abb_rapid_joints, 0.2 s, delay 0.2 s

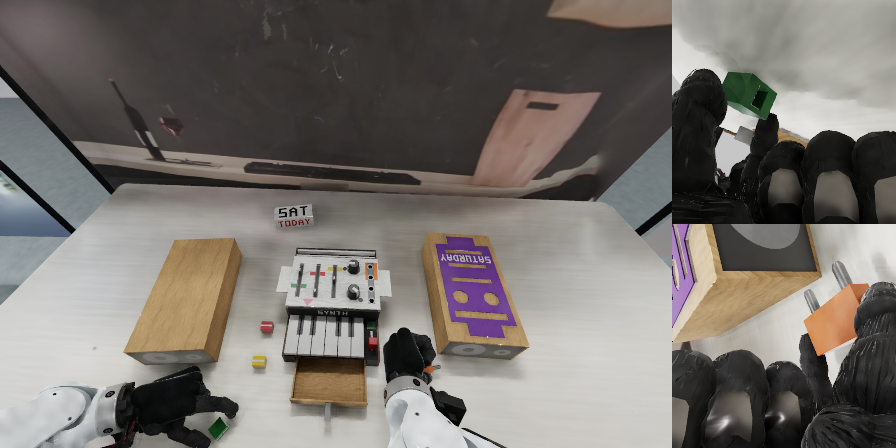R joints -87 -55 30 -110 -125 9 61, 333 -182 30, 9 -52 -85, -99 -15 -1, 39, tips -10 -116 186, -13 -171 185, -4 -125 121, 9 -128 111, 20 -126 100. L joints 82 -30 -32 -75 61 -49 45, 227 200 14, -55 -68 -49, 77 -63 0, 37, tips -2 117 188, -5 170 186, 1 124 124, 13 124 111, 23 124 101. Camera 162 -14 613, 67 1 -74, 1 -100 -1
T_ROB_R: MoveAbsJ [-87.3,-54.7,29.7,-109.7,-125.4,8.5,61.3], vmax, fine, tool0;
T_ROB_R: g_MoveTo 38.7;
T_ROB_R: Set_thumb [-9.9,-115.7,186.0];
T_ROB_R: Set_index [-13.1,-171.2,185.3];
T_ROB_R: Set_middle [-3.8,-125.1,120.8];
T_ROB_R: Set_ring [8.8,-127.5,110.6];
T_ROB_R: Set_little [19.9,-125.6,100.4];
T_ROB_L: MoveAbsJ [82.3,-29.9,-31.6,-75.3,60.8,-48.5,44.6], vmax, fine, tool0;
T_ROB_L: g_MoveTo 37.2;
T_ROB_L: Set_thumb [-1.9,117.0,188.0];
T_ROB_L: Set_index [-5.3,170.3,186.0];
T_ROB_L: Set_middle [1.1,124.5,124.0];
T_ROB_L: Set_ring [12.8,124.4,111.0];
T_ROB_L: Set_little [23.3,123.9,101.3];

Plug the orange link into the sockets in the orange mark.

T_ROB_R: MoveAbsJ [-86.5,-47.6,42.3,-126.6,-104.7,7.0,59.2], vmax, fine, tool0;
T_ROB_R: g_MoveTo 0.0;
T_ROB_L: MoveAbsJ [89.5,-16.7,-32.8,-101.9,65.3,-17.1,27.7], vmax, fine, tool0;
T_ROB_L: g_MoveTo 41.1;
T_ROB_L: Set_thumb [-1.2,117.6,187.7];
T_ROB_L: Set_index [-4.8,169.6,185.7];
